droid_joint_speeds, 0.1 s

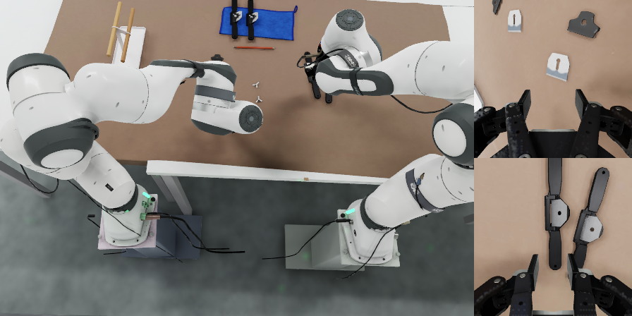R joints 37 -11 -13 -145 -13 146 25, 446 -221 90, 20 0 -98, 19 -98 4, 38. L joints -45 -10 -25 -149 42 127 -46, 288 124 64, 49 33 -81, -57 -59 -58, 60. Camera -299 25 1114, 37 2 -93, 7 -100 1

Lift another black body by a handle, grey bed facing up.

[0.00, 0.03, -0.01, -0.01, 0.04, 0.02, -0.06, 0.57, 0.00, 0.00, 0.00, 0.00, 0.00, 0.00, 0.00, 0.32]
